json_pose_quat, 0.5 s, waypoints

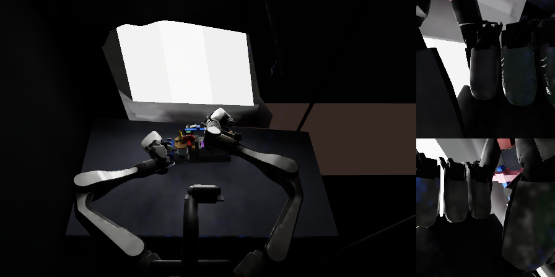R 546 -109 194, 1 -26 -97, -100 -4 0, 21, tips 30 97 69, 32 51 73, 19 75 5, 35 73 -7, 50 72 -24. L 530 175 108, 65 -58 -50, 64 77 -5, 21, tips 38 -101 66, 37 -55 68, 19 -76 8, 34 -73 -5, 46 -74 -24. Camera -130 -3 1137, 57 -1 -82, 0 -100 2
{"right": {"position": [0.546, -0.109, 0.194], "rotation": [0.089, 0.714, -0.689, 0.095], "gripper": 0.021, "thumb": [0.030, 0.097, 0.069], "index": [0.032, 0.051, 0.073], "middle": [0.019, 0.075, 0.005], "ring": [0.035, 0.073, -0.007], "little": [0.050, 0.072, -0.024]}, "left": {"position": [0.530, 0.175, 0.108], "rotation": [0.464, 0.283, 0.817, -0.191], "gripper": 0.021, "thumb": [0.038, -0.101, 0.066], "index": [0.037, -0.055, 0.068], "middle": [0.019, -0.076, 0.008], "ring": [0.034, -0.073, -0.005], "little": [0.046, -0.074, -0.024]}}

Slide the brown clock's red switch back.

{"right": {"position": [0.517, -0.147, 0.249], "rotation": [0.091, 0.715, -0.686, 0.094], "gripper": 0.028, "index": [0.032, 0.050, 0.073]}, "left": {"position": [0.459, 0.247, 0.144], "rotation": [0.464, 0.288, 0.814, -0.196], "gripper": 0.030, "thumb": [0.038, -0.102, 0.066], "index": [0.038, -0.054, 0.068]}}
